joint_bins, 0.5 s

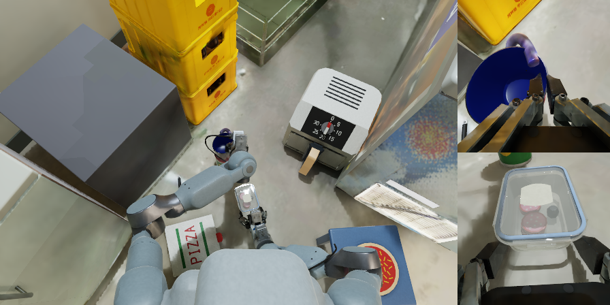R joints -42 64 -66 72 59 21 42, 377 -45 15, 76 22 -61, 28 -96 0, 82. L joints 20 -76 40 -73 -86 23 -65, 619 29 206, 63 10 -77, 3 -99 -10, 6. Camera 74 31 1449, 37 2 -93, 2 -100 -1

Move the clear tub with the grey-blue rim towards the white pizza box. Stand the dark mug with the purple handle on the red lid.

128 128 128 128 128 128 128 104 127 128 130 129 127 127 127 87
